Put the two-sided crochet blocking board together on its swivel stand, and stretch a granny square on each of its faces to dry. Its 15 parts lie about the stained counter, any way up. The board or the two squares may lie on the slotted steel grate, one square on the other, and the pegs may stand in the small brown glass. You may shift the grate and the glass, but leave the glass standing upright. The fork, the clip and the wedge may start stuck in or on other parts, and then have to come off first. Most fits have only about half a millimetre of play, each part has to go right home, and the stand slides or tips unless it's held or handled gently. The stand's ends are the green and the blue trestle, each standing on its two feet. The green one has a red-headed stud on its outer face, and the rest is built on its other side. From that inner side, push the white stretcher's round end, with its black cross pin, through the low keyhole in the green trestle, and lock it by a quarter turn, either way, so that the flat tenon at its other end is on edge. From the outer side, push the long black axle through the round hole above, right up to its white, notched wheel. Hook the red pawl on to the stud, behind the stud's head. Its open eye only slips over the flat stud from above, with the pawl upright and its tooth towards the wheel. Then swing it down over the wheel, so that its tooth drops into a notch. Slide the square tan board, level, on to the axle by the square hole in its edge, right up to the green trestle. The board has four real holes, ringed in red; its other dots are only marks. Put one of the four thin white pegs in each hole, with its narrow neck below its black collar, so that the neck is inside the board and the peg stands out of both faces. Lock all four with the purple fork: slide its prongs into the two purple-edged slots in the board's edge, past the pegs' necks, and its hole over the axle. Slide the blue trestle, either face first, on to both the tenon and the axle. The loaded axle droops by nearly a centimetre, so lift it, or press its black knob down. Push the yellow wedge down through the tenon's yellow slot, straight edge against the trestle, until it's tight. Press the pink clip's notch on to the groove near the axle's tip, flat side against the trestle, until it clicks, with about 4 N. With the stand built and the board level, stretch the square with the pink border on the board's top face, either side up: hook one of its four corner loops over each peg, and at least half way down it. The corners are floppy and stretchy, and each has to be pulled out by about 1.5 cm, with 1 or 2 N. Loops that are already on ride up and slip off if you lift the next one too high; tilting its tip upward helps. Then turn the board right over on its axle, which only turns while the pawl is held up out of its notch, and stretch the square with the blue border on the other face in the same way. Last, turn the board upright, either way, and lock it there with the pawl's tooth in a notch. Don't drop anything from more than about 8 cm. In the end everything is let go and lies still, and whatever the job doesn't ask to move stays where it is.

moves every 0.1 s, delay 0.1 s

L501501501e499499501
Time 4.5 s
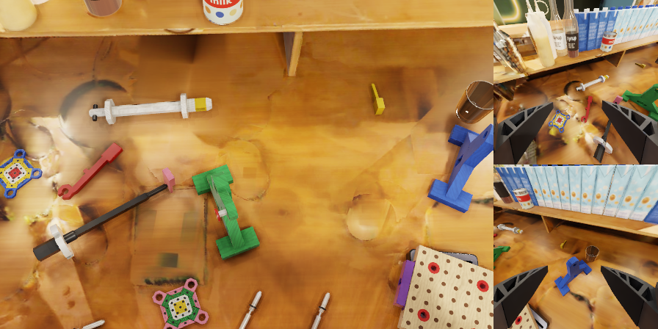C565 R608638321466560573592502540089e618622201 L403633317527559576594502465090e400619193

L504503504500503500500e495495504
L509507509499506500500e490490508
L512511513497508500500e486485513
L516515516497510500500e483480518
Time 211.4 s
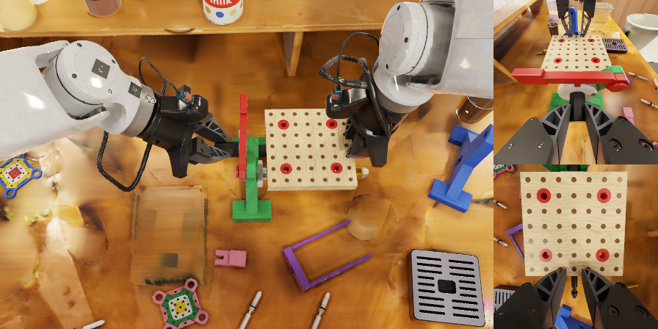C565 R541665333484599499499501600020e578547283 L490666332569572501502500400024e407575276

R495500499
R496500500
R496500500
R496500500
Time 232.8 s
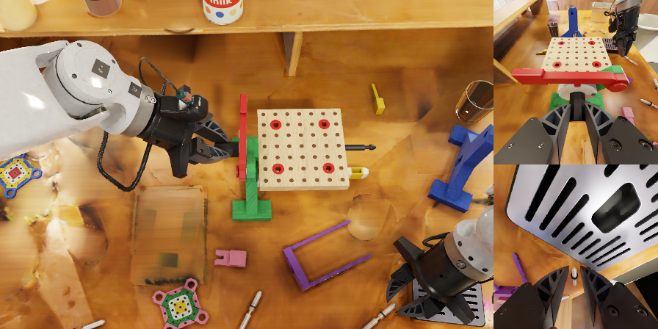C565 R558692273464589473559499419020e605561275 L490666332569572501502500400024e407575276

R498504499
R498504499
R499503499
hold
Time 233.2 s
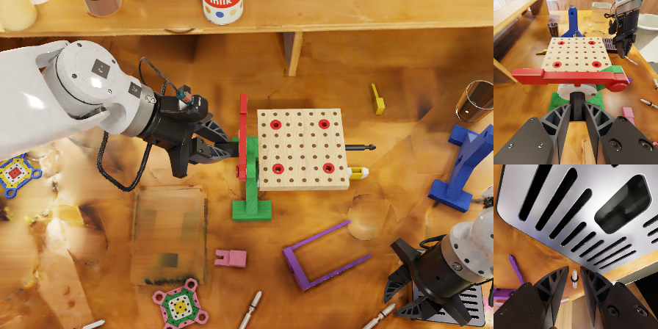C565 R557694273464589473559499419020e605562276 L490666332569572501502500400024e407575276

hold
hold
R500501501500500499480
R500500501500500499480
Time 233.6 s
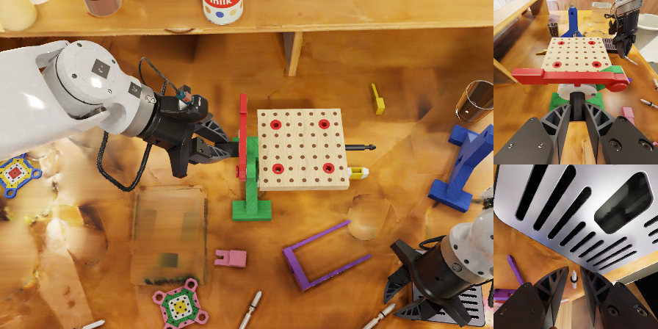C565 R557694273464589473559499419014e605563276 L490666332569572501502500400024e407575276

R500500500500500500492
R500500500500500500493
R500500500500500500493
R500500499500500500493
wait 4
R500485500
R500470501500501499494
R497464505501508496493
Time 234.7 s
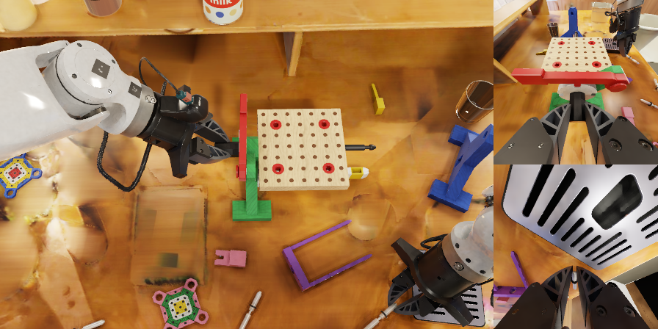C565 R557690273465590473558499419007e605559274 L490666332569572501502500400024e407575276

R495465507501513494494
R494465508501515493493
R494465509502516492493
R494465509502516491493
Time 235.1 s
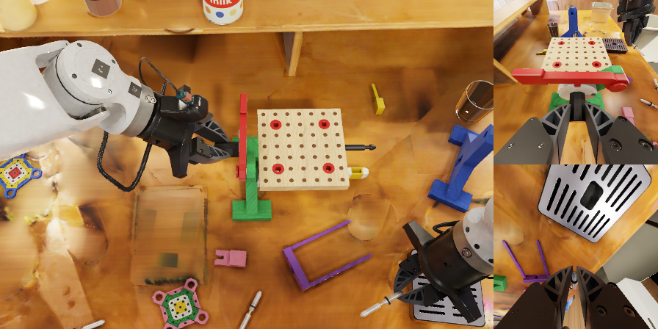C565 R555676276468593481541495409007e603546264 L490666332569572501502500400024e407575276

R494465509502516491493
R493464510502515492493
R493464509502515492494
R493465510503516491494
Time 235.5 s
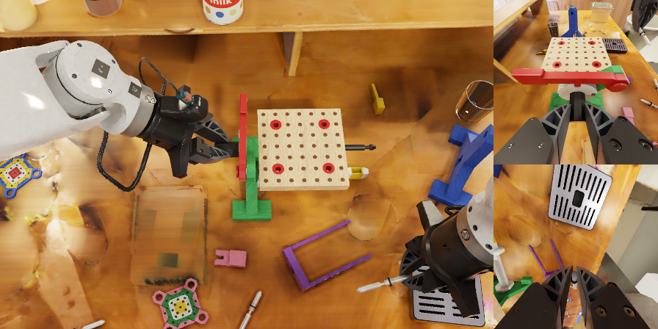C565 R553662280477597489516493402007e597534252 L490666332569572501502500400024e407575276

R492465510503516491494
R493465510502515492494
R493465511502515492494
R493467513503516492494
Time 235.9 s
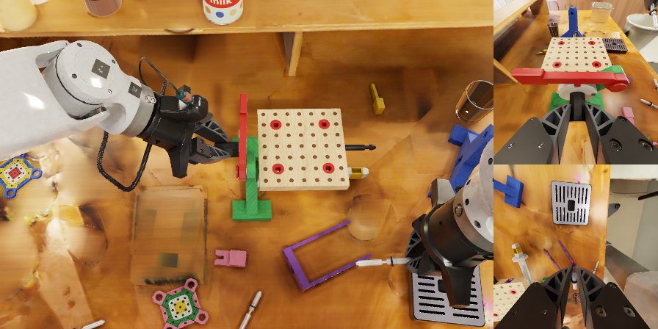C565 R550648283487599496490494401007e590527241 L490666332569572501502500400024e407575276

R492470513503516492494
R491477514502516494494
R491482515501517496494
R492489514501516497494
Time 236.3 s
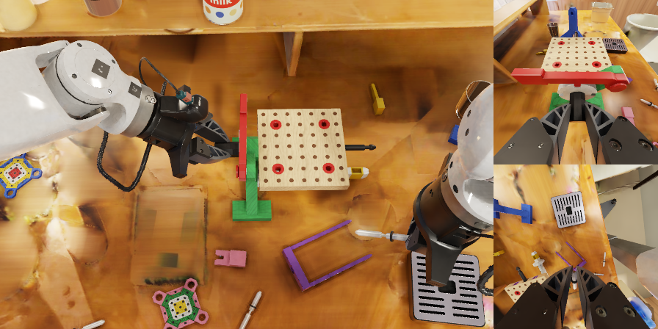C565 R547637288497600499465498406007e582523235 L490666332569572501502500400024e407575276

R491494514501515498494
R493497510500511499494
R494498510500511499494
R492499512500514499494e472496506
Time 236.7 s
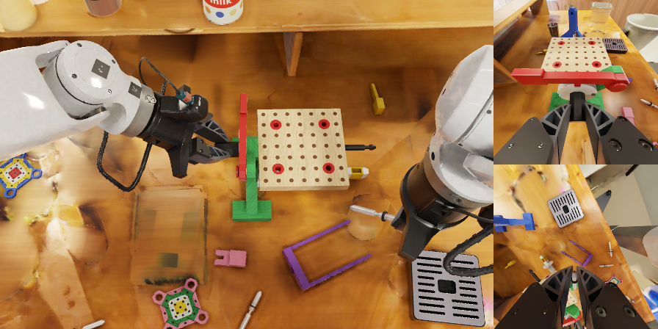C565 R544635293499600500447500415007e574521237 L490666332569572501502500400024e407575276

R493500511500511499494e472496504
R494500511500511499494
R493500512500514500494
R495500511500512500494
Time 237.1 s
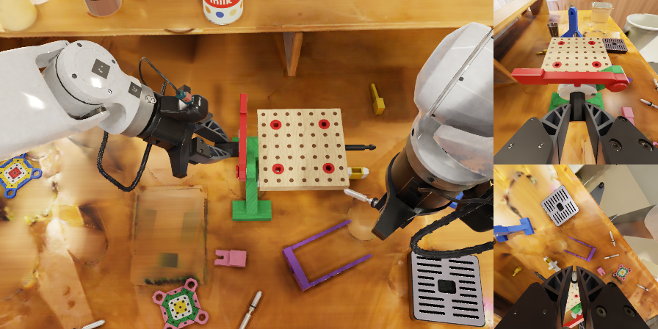C565 R541635297499600500432499427007e565520239 L490666332569572501502500400024e407575276

R495500511500512499494e470500503
R493500512500514499494e465501502
R495500511501512499494
R496501510501511499494
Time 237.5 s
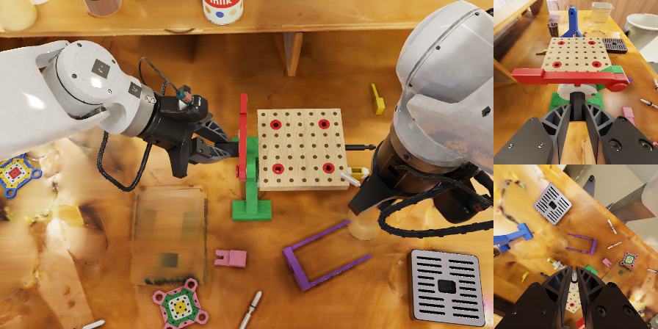C565 R538635301499600500419499441007e554520240 L490666332569572501502500400024e407575276

R495500509500511499494
R495500509500510499494
R496500509500508500494
R496500507500507500494
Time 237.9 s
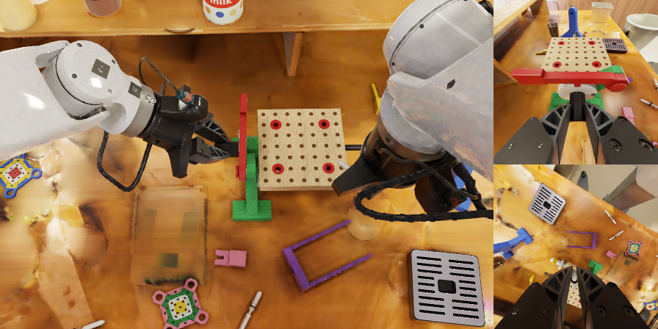C565 R536635305500600500411500454007e547521241 L490666332569572501502500400024e407575276

R496500507500507500494
R497500507500507499494
R497500506500506499494
R497500505500505500494e500501505
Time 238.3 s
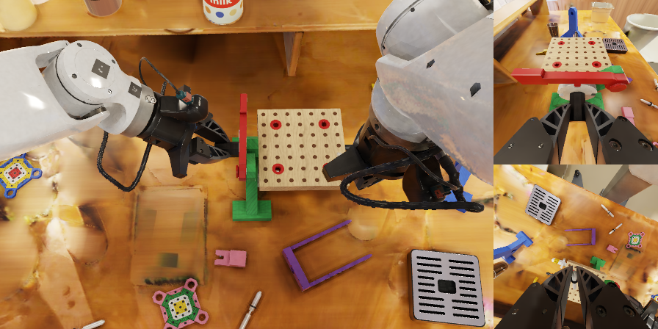C565 R535635307500600500407500463007e542522243 L490666332569572501502500400024e407575276

R497500505500505500494e505500506
R495500503500504501494
R495501504500503501494
R497501504500504500494
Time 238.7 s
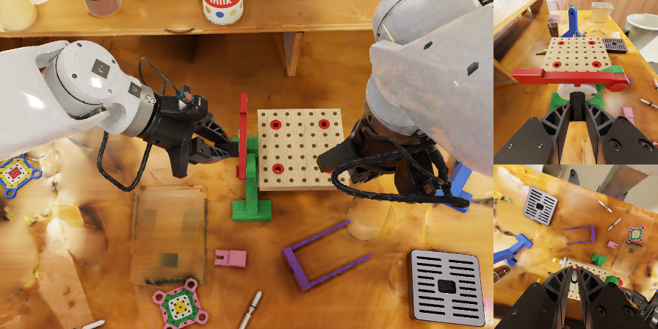C565 R534635308500600500405500469007e542522244 L490666332569572501502500400024e407575276

R497500505500505500494
R497500505500505500494e505500507
R497500505500505500494e509500508
R494500504499505501494
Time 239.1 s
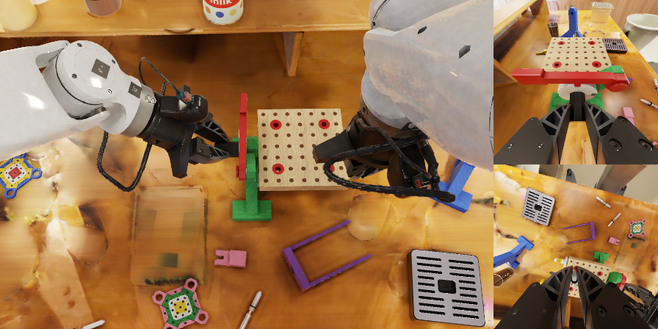C565 R534635310501600500403500476007e541523245 L490666332569572501502500400024e407575276

R495500504499505500494
R497500505500504500494e503501506
R499500503e508499505
R496500501
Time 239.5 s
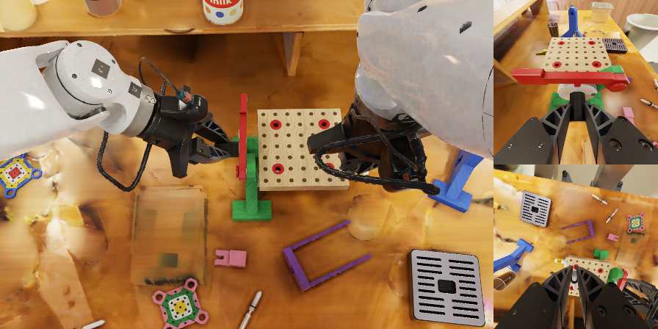C565 R533635312501600499402500482007e541523247 L490666332569572501502500400024e407575276

R497501500
R498501500
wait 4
R495500505499506500493
R492500510499513500493
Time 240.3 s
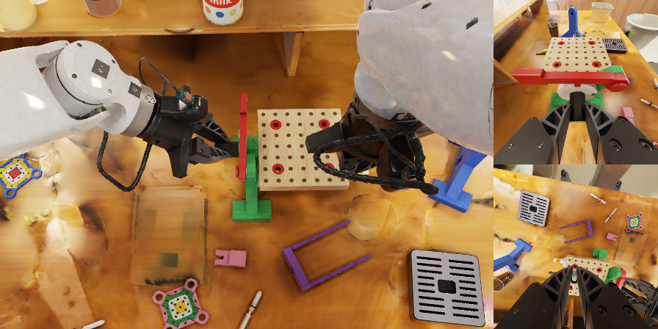C565 R532635312499600498401499484007e542523248 L490666332569572501502500400024e407575276

R496500512500512499493
R497500512499512499493e494505510
R494499513499514499493e496506512
R492499510499511501493
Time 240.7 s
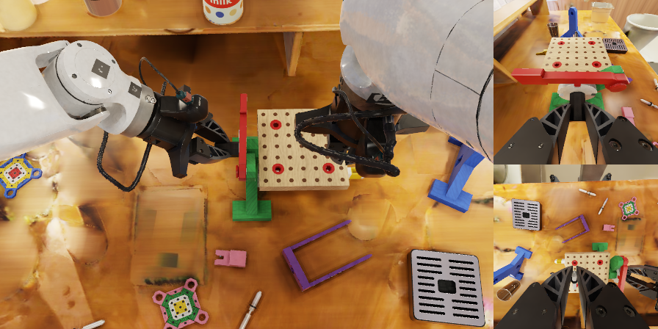C565 R529635316499600497400500503007e534527250 L490666332569572501502500400024e407575276

R494499511499511500493
R494499513499515499493
R496500512500512499493e495506509
R497500512500511499493e505502511
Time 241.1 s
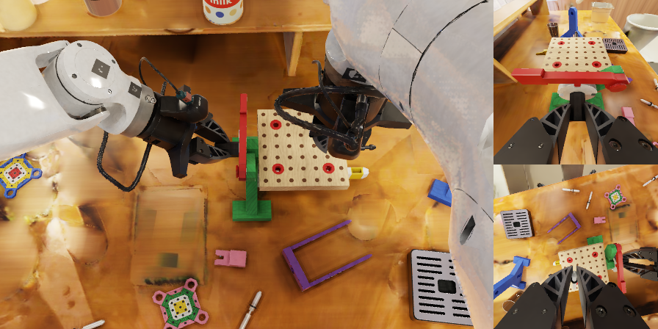C565 R526635320498600495402500522007e528530253 L490666332569572501502500400024e407575276

R490499511498514501493
R493499511499511500493
R495500512500511500493e511501513
R494500513499515501493e521498518
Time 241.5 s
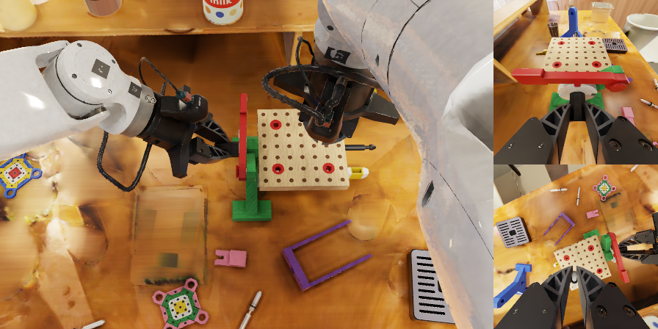C565 R524635324498600494408500539007e528533257 L490666332569572501502500400024e407575276

R490500509498511503493
R491500509497510504493
R491501511496514505493e527502521
R493502512496515507493e537502525
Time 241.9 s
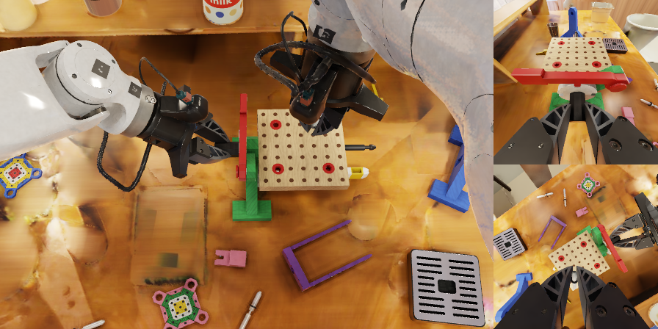C565 R521636328493599491417499556007e534533263 L490666332569572501502500400024e407575276

R490502509494514511493
R492503508493513513493
R494504509494513513493
R497505509494513513493
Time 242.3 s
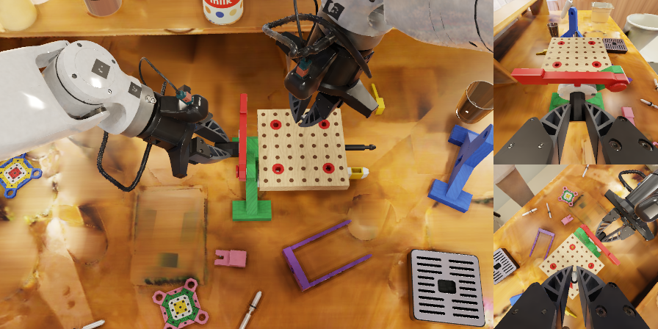C565 R517637331476596486430493571007e546535272 L490666332569572501502500400024e407575276

R496505509493513513493e528511517
R497505509493513513493
R494504508494513513493
R495504508494513513493
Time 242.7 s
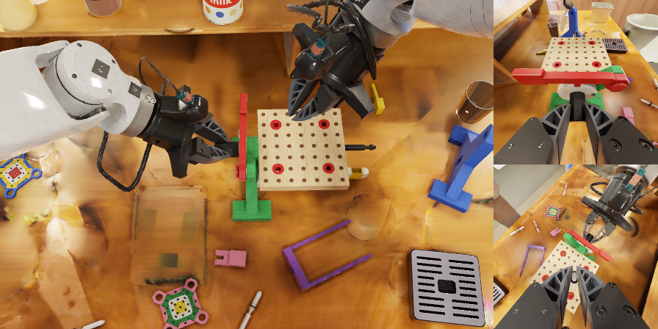C565 R516639334456588483447489584007e556539279 L490666332569572501502500400024e407575276

R495504508493512513493
R498502506496508508493
R498502505497507507493
R496502506496508508493
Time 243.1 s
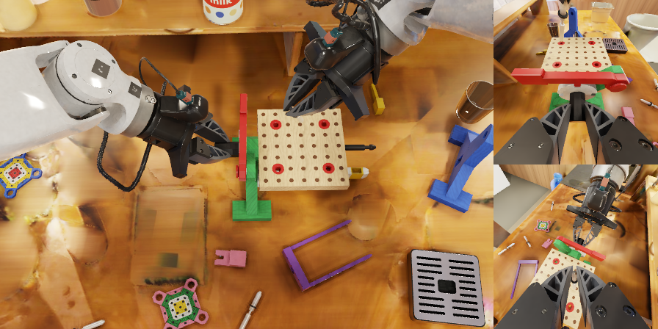C565 R514640336441579484461489591007e564543283 L490666332569572501502500400024e407575276

R497504505495508508493
R497502505496507508493e518510505
R497502505497507507493e518509504
R497502505497507507493
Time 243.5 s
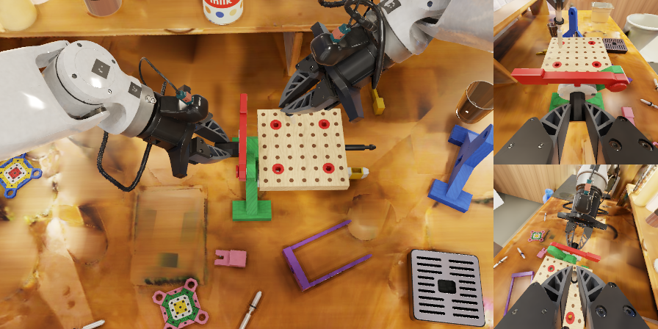C565 R512642338431571487472491596007e569547285 L490666332569572501502500400024e407575276

R497501503497506506493
R498502503497506506493
R497502504497506506493
R497503503496506507493
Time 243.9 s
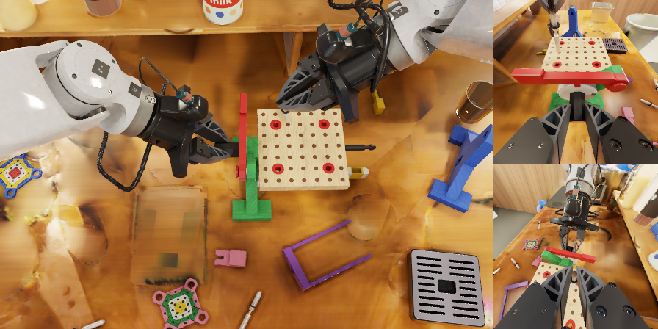C565 R511642340424564490482493598007e574550286 L490666332569572501502500400024e407575276

R497502504496506507493
R499501503498504504493
R499501503499504504493
R497501504498506506493
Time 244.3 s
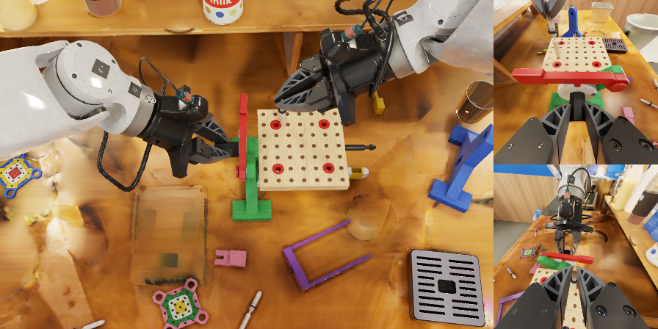C565 R511643341419558492488497599007e576552287 L490666332569572501502500400024e407575276

R498502504496507506493
R497502503496506506493
R498501502498504504493
hold
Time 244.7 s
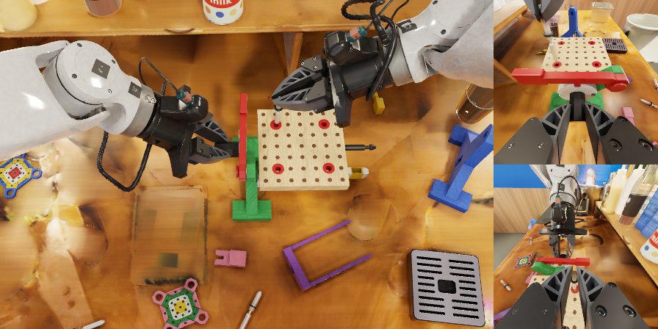C565 R509644342414551498497501600007e579555288 L490666332569572501502500400024e407575276

hold
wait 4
R500502501501500500506
R500504501
R501506499
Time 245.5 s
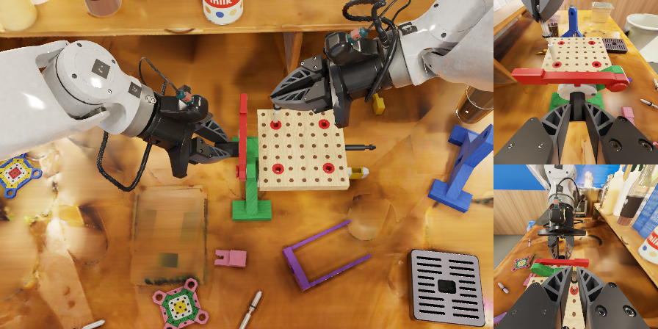C565 R509644343413550499499500600007e580556288 L490666332569572501502500400024e407575276

R501506499
R501506499
R501507500501499500500
R502507500
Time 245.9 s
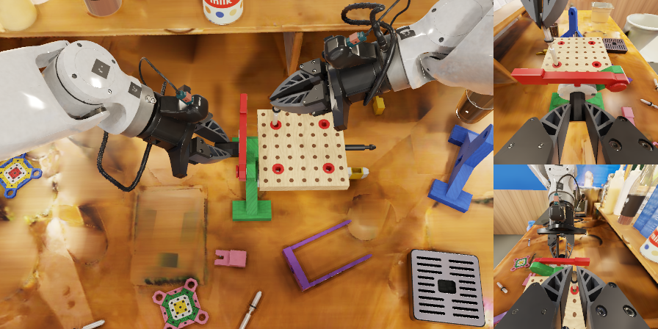C565 R509645342413550499498499600007e580556289 L490666332569572501502500400024e407575276

R502507500
R502507500
R502507500
R501507500
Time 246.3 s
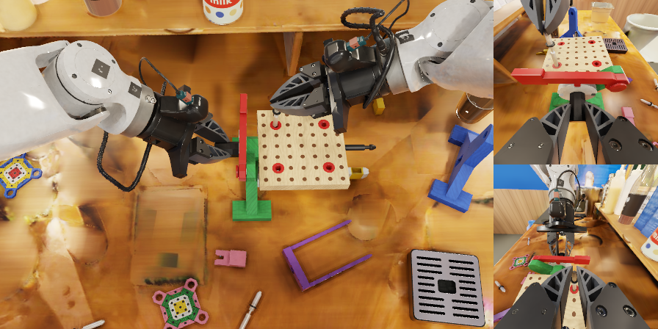C565 R509647342413549499498499600007e580558289 L490666332569572501502500400024e407575276

R501507500
R501507499
R501506500
R501507500
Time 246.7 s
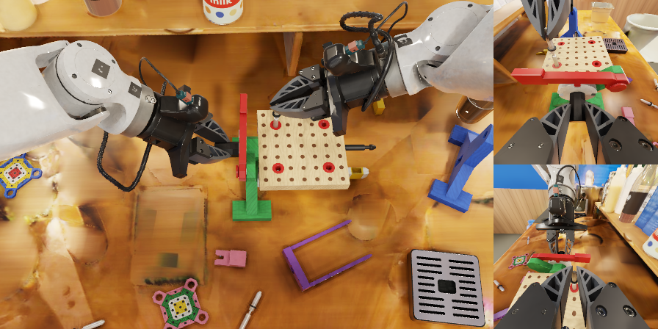C565 R509649342413549499498499600007e579559290 L490666332569572501502500400024e407575276

R501507500
R501507500
R501507500
R501507500
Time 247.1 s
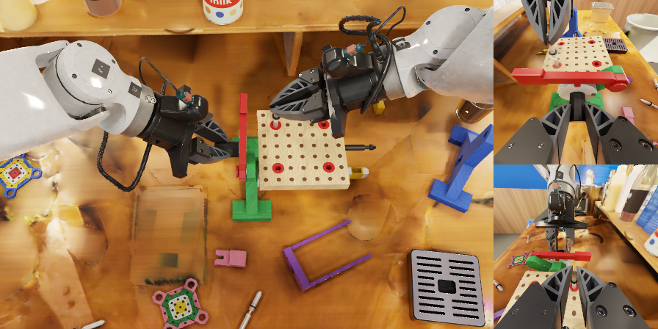C565 R509650342413549499498499600007e579560291 L490666332569572501502500400024e407575276

R502507499
R500500500500500500500
R500500500
hold
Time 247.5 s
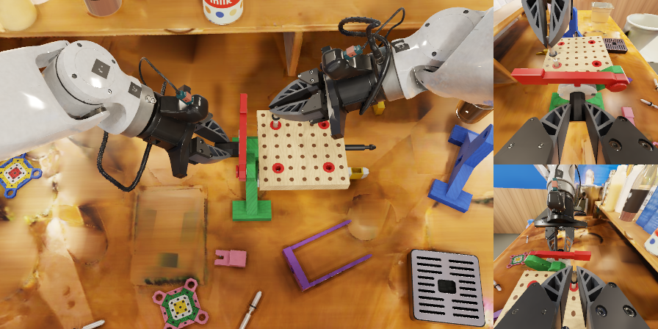C565 R509651343413549499498498600007e579560291 L490666332569572501502500400024e407575276

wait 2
R500502500
R500504500
R500506500
R500506500
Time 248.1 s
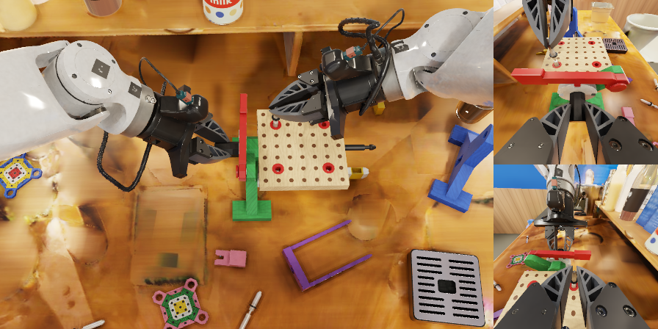C565 R509652343413549499498499600007e579561291 L490666332569572501502500400024e407575276

R500506500
R500506500
R500500500
R500500500
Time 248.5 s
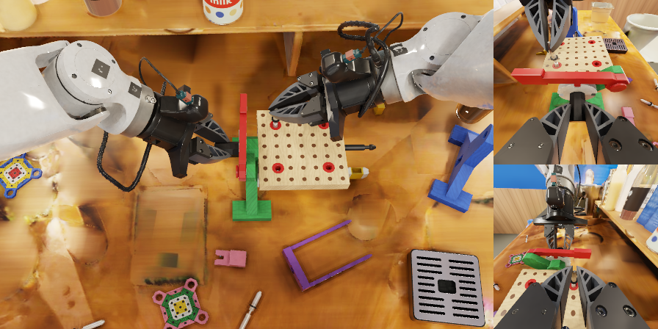C565 R509653343413548499498499600007e579562292 L490666332569572501502500400024e407575276

hold
hold
hold
R500497500
R501493499
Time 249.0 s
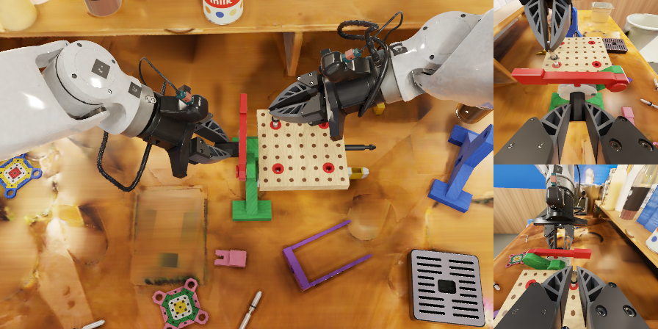C565 R509653343413549499498499600007e579561291 L490666332569572501502500400024e407575276

R501490499
R501488501
R501488501
R501488501
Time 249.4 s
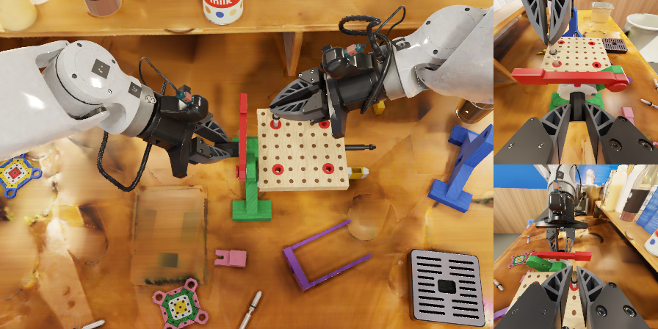C565 R509650342413549498498499600007e579559290 L490666332569572502502500400024e407575276

R501489500
R501489500
R501489500500500499500
R501489500
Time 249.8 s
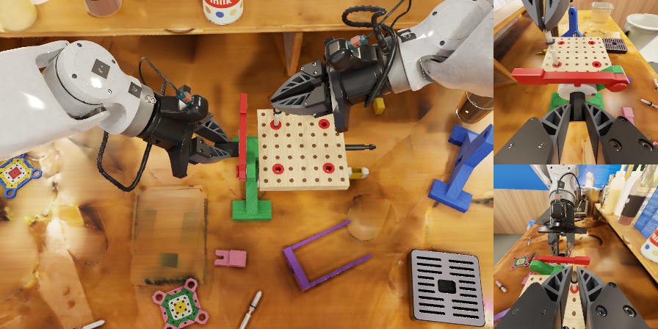C565 R509646342413549499498499600007e580557289 L490666332569572502502500400024e407575276

R500493500
R500498499
hold
hold
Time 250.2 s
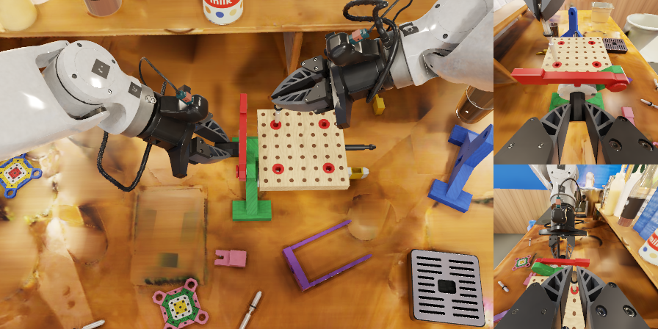C565 R509643342413550498497499600007e580555288 L490666332569572502502500400024e407575276

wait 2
L500500500500500500520
L500500500500500500520
L500500500500500500517
hold
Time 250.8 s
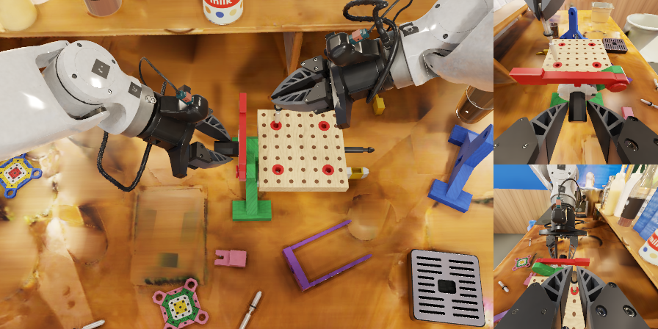C565 R509643342413550498497499600007e580555288 L490666332569572502502500400041e407575276

hold
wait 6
R500492499507497500500
R500483497515494500500
R499479495518493500500
